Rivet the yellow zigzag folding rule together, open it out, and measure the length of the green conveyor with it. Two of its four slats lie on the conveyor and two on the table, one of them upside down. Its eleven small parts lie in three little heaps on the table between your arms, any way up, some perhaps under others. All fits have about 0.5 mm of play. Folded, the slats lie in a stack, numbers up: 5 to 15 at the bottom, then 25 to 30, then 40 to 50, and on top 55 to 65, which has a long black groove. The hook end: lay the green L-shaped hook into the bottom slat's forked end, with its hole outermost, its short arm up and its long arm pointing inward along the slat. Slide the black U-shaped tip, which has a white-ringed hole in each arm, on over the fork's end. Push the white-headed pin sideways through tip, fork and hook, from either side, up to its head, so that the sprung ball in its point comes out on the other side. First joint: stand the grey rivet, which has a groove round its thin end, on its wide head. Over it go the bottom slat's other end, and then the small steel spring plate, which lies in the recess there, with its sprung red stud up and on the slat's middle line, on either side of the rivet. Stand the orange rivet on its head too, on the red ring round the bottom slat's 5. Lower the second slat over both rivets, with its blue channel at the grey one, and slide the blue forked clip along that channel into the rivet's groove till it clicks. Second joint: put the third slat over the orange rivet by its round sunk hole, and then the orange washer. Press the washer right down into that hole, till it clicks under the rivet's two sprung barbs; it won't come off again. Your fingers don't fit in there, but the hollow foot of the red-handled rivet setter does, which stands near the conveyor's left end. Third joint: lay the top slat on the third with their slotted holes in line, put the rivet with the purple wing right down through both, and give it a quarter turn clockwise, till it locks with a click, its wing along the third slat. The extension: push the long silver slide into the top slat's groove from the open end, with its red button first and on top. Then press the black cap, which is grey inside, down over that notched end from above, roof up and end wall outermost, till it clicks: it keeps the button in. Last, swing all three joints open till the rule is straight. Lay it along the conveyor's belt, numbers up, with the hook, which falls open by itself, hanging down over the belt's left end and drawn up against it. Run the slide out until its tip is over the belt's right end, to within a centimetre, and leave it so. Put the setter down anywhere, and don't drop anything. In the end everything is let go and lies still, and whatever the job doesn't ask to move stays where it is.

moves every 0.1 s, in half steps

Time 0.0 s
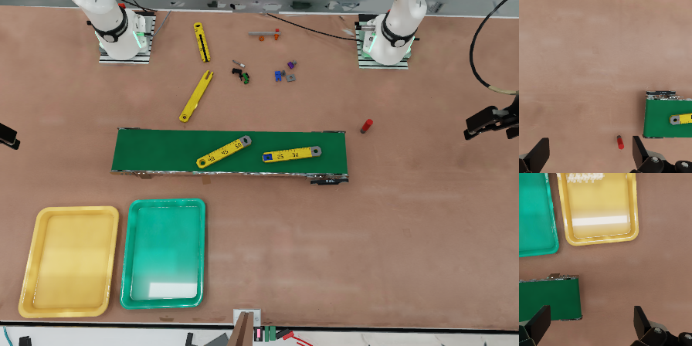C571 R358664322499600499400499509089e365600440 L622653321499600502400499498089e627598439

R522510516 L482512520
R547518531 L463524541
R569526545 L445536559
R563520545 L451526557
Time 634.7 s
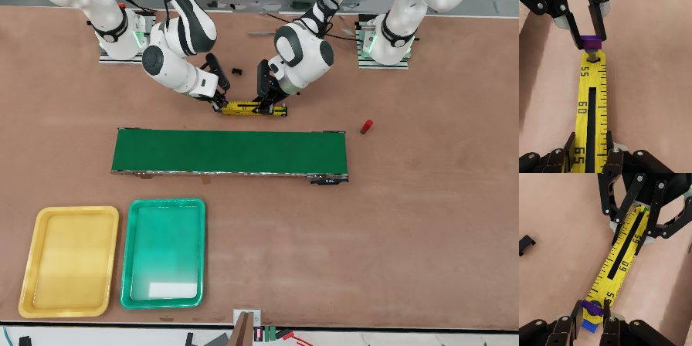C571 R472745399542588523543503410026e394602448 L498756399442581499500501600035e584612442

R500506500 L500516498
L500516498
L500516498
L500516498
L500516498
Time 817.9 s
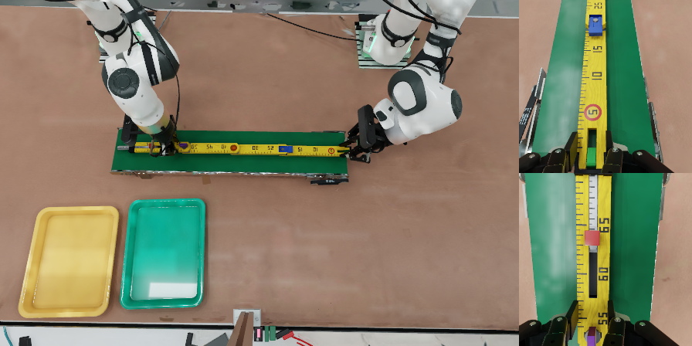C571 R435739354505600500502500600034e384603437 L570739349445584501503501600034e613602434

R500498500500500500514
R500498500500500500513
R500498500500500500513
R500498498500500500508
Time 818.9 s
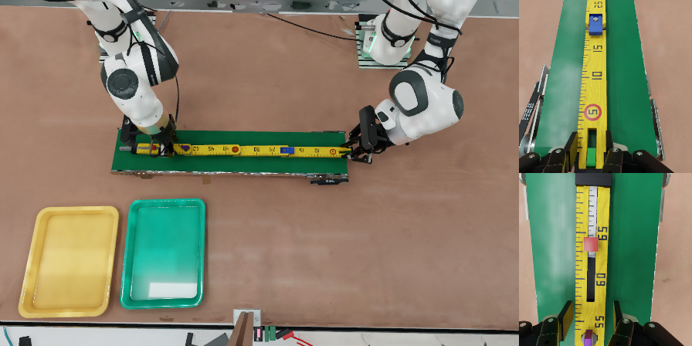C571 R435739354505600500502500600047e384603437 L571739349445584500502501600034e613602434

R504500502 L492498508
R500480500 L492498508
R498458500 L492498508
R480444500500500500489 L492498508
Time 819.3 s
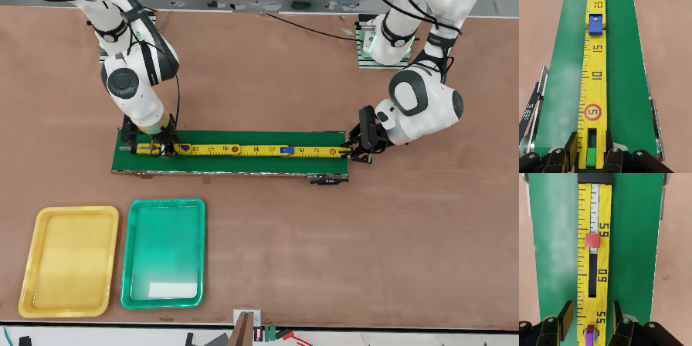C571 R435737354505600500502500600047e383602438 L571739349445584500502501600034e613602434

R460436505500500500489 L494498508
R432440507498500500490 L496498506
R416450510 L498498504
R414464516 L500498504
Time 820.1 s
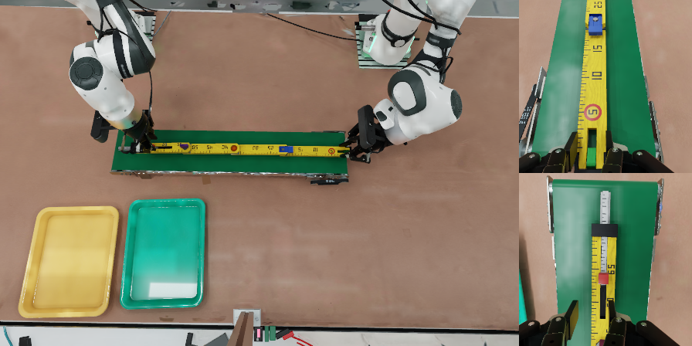C571 R420728352505600499501501600036e377598445 L570740349445584501502501600034e613602434

R466492521 L500498504
R476498520 L500498504
R482506520 L500498504
R484510518 L500498502
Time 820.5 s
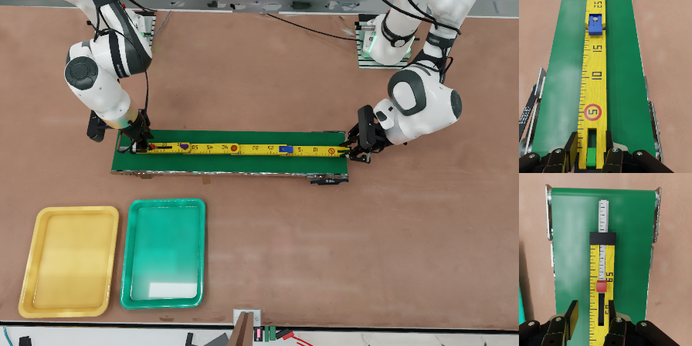C571 R418728353504600500501500600036e376598446 L570740349445584501502501600034e613602434

R486510516 L500498502
R488512512 L500496502
R488514510 L500496502
R490512508 L500496502
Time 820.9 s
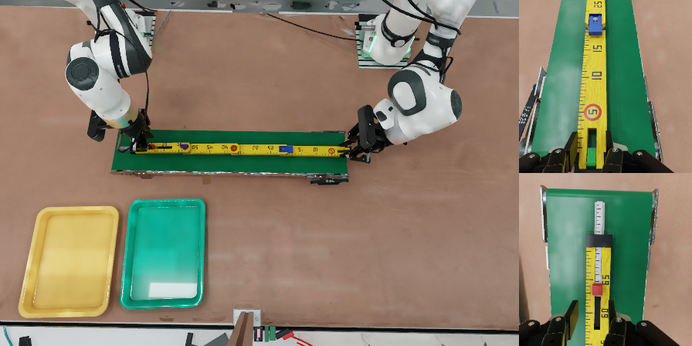C571 R417729354504600500501500600036e376598446 L570740349445584501502501600034e613602434

R490510506
R492508504
R492506504
R494504504
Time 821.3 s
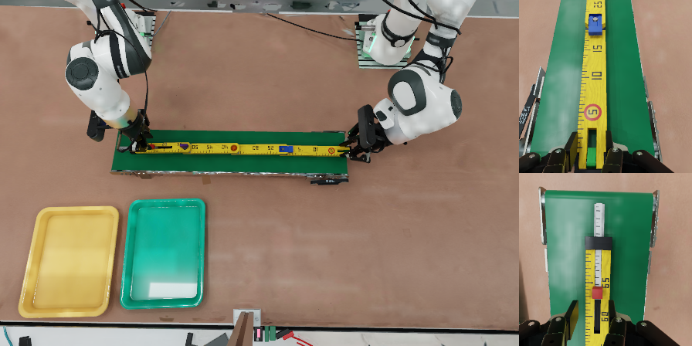C571 R416730354504600499501500600036e376598446 L570740350445584501502500600034e613602434

R496502506
R500498504
R502496504
R504494504
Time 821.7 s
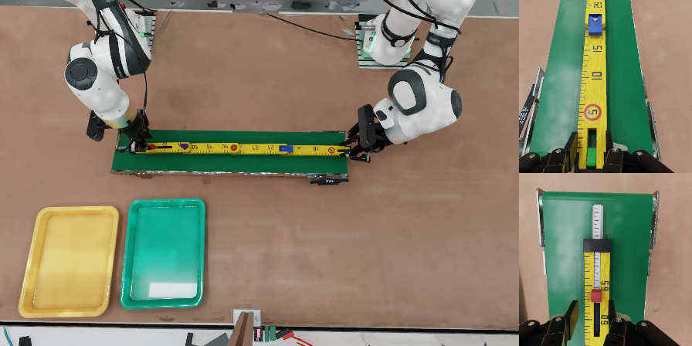C571 R416731354505600499501501600036e376598446 L570739350445584501502500600034e613602434

R502494504
R502494502
R502496504
R502496504
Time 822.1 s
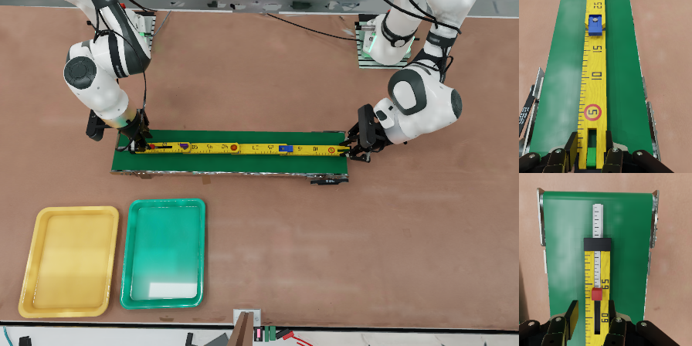C571 R416730354505600499502501600036e376598446 L570739350445584501503500600034e613601434

R502498504
R502500502
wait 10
R498510500
R498520500
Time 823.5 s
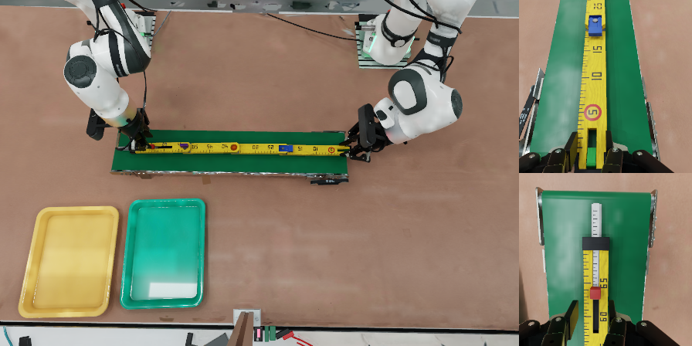C571 R416730355505600499502501600036e375598447 L570739350445583501503500600034e614601434

R496528500502500498500
R496534496
R498532492
R498532486
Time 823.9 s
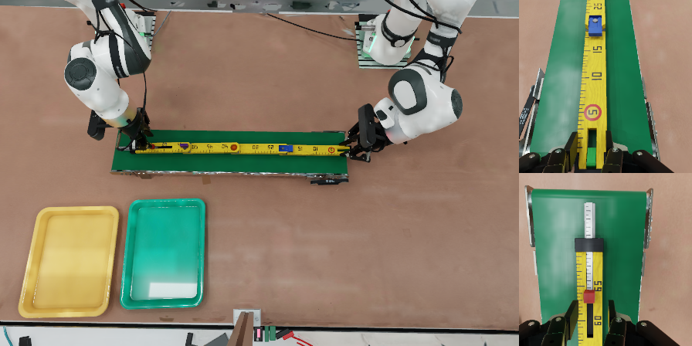C571 R416732356506600501502499600036e376598446 L570739350445583501503500600034e614601434

R498534486
R498534486
R498530486
R498528486
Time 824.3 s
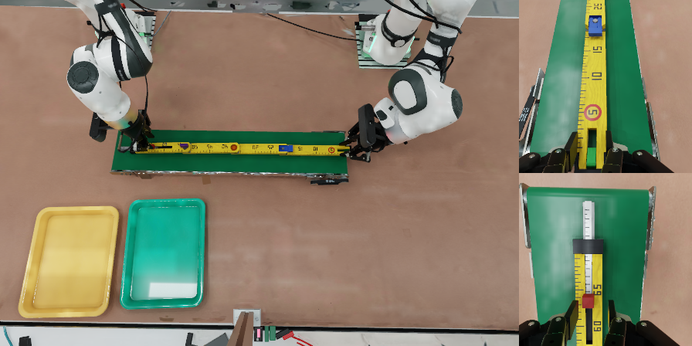C571 R416735356506600501502499600036e376599444 L570739350445583501503500600034e614601434

R498528486
R498526486
R498524486
R498520486
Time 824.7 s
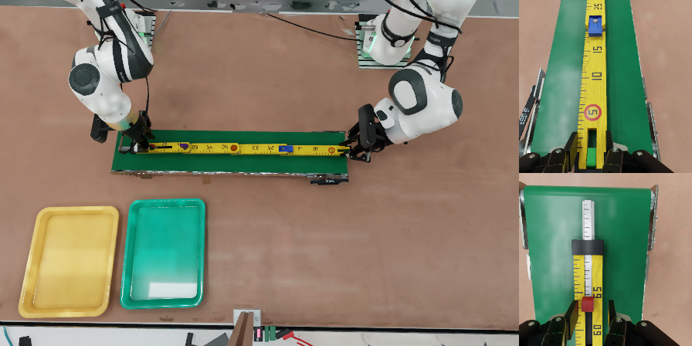C571 R416737356506600501502499600036e377599443 L570739350445583501502500600034e614601434

R498518486
R498516486
R498514486
R498514490
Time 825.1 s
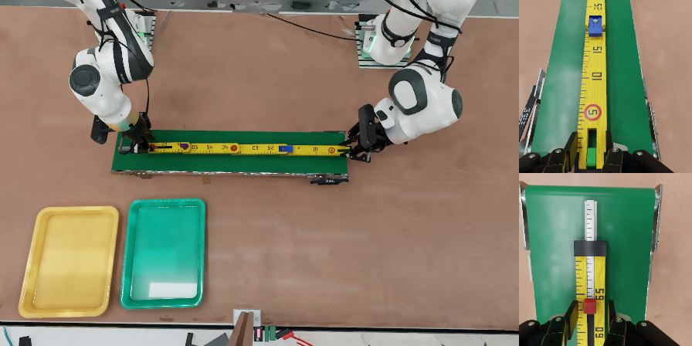C571 R415738355506600500502500600036e377599442 L570739350445583501502500600034e614601434

R500510492
R502506494
R502500496
R502496496
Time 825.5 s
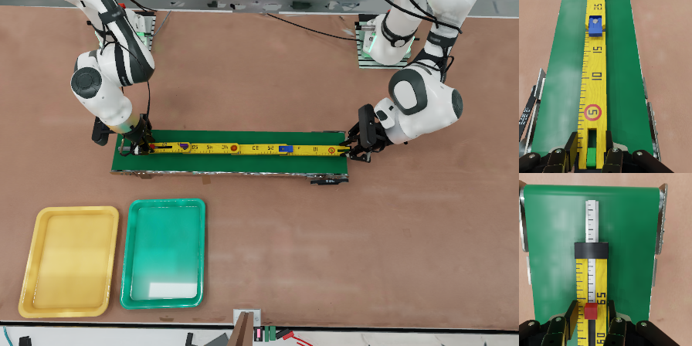C571 R415739355506600500501500600036e378600441 L570739350445583501502500600034e614601434

R502494496
R502494496
R502496498
hold
hold
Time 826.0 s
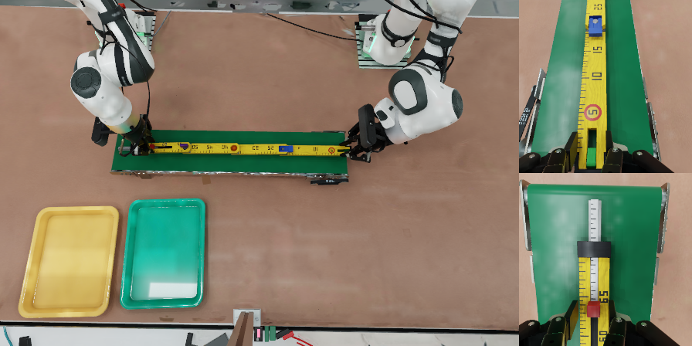C571 R415739354506600499502501600036e378600441 L570739350445583501502500600034e614601434

hold
hold
R500498502502498500464
R500498502502498500464
R500498502502498500465
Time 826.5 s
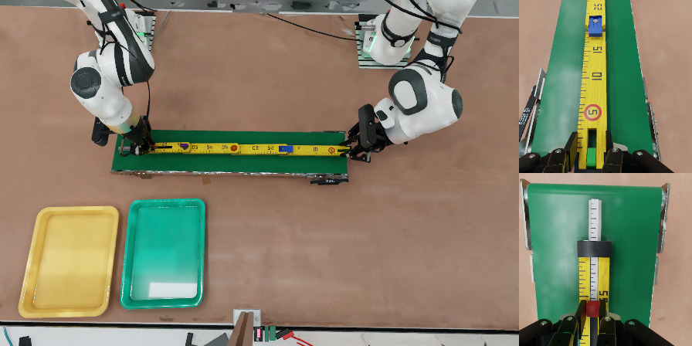C571 R415739354506600500501500600018e378600441 L570739350445583501502500600034e614601434

R500500502502500500482
R500500500502500500486
R500500500500500500486
R498500500500500500486
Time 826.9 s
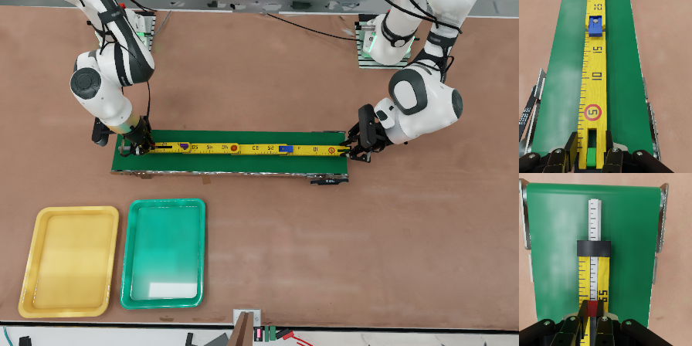C571 R415739355506600501501499600014e378600441 L570739350445583501502501600034e614601434

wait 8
R500494500500500502490
R500488500500500504490
R496486500
R490486500
R484486500
R478488500
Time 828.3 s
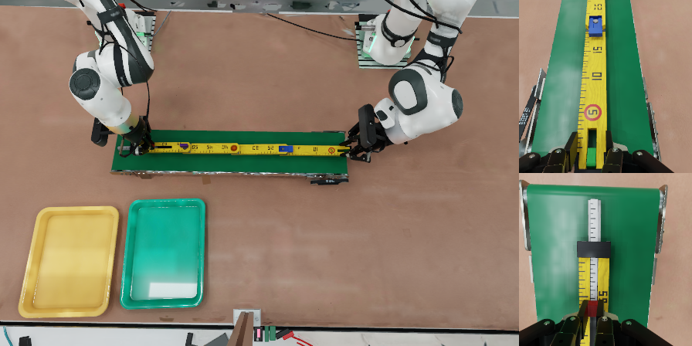C571 R415738355506600501501499600014e378600441 L570739350445583501502501600034e614601434

R476488500
R476486500
R474486502
R476486502
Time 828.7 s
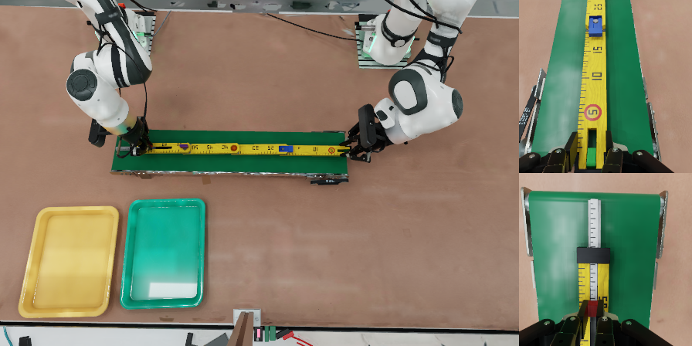C571 R413738354506600501502499600014e377600441 L570739350445583501502501600034e614601434

R478486504
R482486504
R484486506
R486486506
R486486506
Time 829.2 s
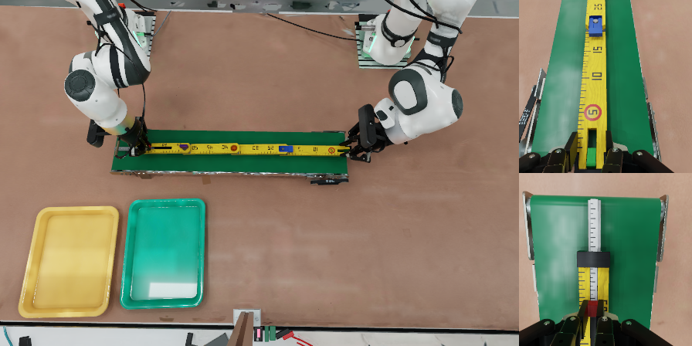C571 R412738354506600501502499600014e377600441 L570739350445583501502501600034e614601434

R486486506
R488488506
R492492508
R496498508
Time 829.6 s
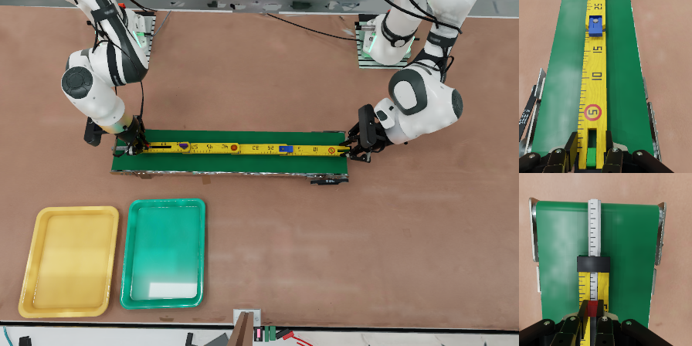C571 R411737354505600501500499600014e376599443 L570739349445583501502501600034e614601434

R498502506
R500504504
R500502500
hold
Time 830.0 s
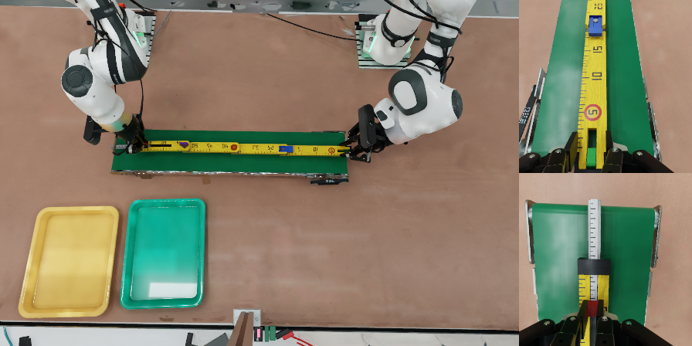C571 R410737355504600501500499600014e376599443 L570739349445583501502500600034e614601434

R504502496
R504500496
R504500496
R504500496
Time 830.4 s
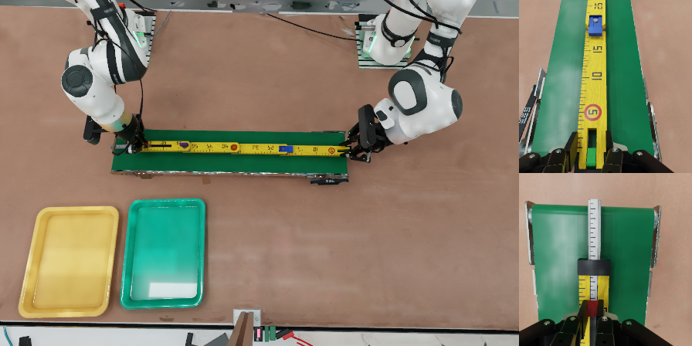C571 R410737355504600501501499600014e376599443 L570739349445584501502501600034e614601434

R504500496
R504500496
R504502496
R504502498
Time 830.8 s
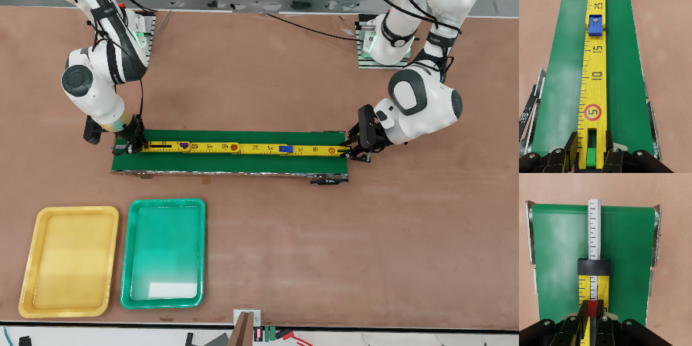C571 R411737355504600500501500600014e376599443 L570739349445584501502501600034e613601434

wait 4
R502506498
R502510498
R502514498500500498490
R502518500500500496490
R502518500
R502516500
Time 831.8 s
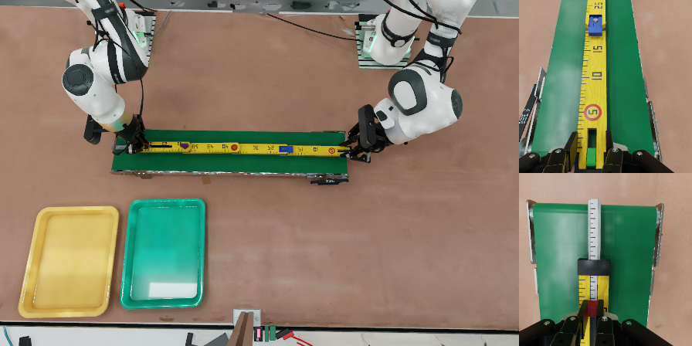C571 R411737355505600499501501600014e376599443 L570739349445584501502501600034e613602434

R504514500
R504514500
R504514500
R504512500
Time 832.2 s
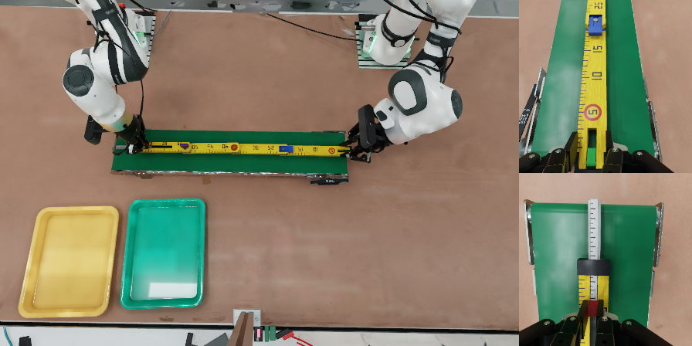C571 R411738355505600500502500600014e376599443 L570739349445584501502501600034e613602434

R504508498
R502504498
hold
hold
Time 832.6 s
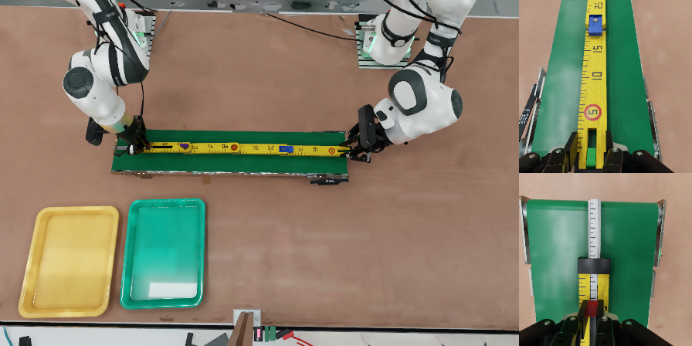C571 R411739355506600500501500600014e377599442 L570739349445584501502501600034e613602434

hold
hold
hold
hold
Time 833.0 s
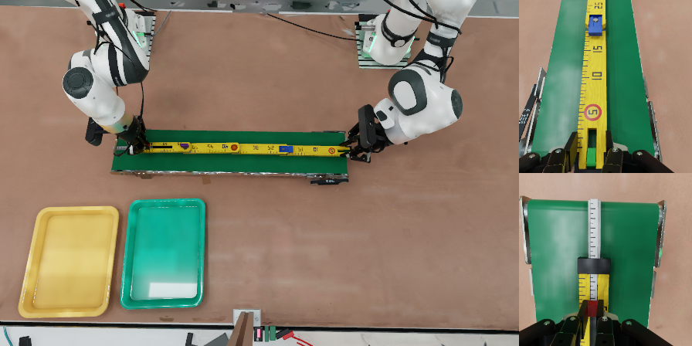C571 R411739355506600500501500600014e377599442 L570739349445584501502501600034e613602434

hold
hold
hold
hold
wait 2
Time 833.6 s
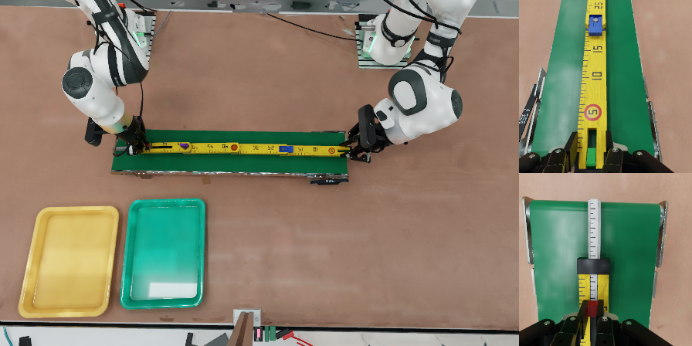C571 R411739354506600500501500600014e377599442 L570739349445584501502501600034e613602434

R502500502502500500515 L500500502500500500519
R502500502502500500515 L500500502500500500519
R500500502502500500515 L500500502500500500519
R500502502500500500506 L500500502500500500512
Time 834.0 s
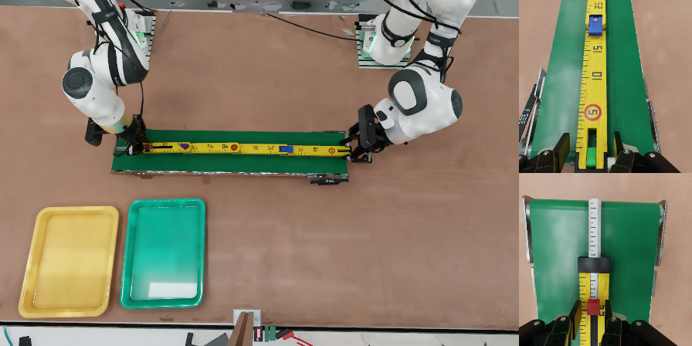C571 R411738355506600500501500600029e377599442 L570739349445584501502501600052e613602434

hold
hold
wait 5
R498468500 L518474500
R496436500 L536448499
